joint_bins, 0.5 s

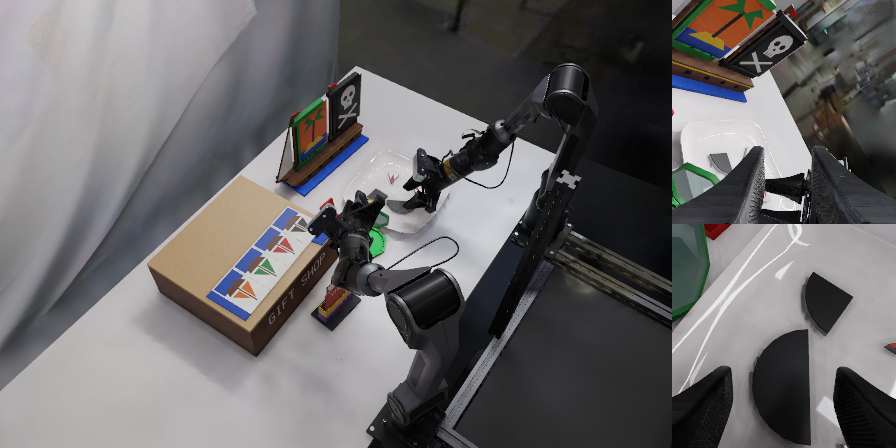R joints 16 94 -23 -31 -20 16, 300 -174 57, 58 33 -75, 52 -85 3, 54. L joints -21 91 -35 47 -50 -83, 321 36 224, 54 -82 -17, -42 -44 79, 26. Camera -109 693 1158, 36 -49 -79, -81 -59 0

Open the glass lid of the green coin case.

128 129 128 129 128 127 139 121 142 114 151 144 178 68
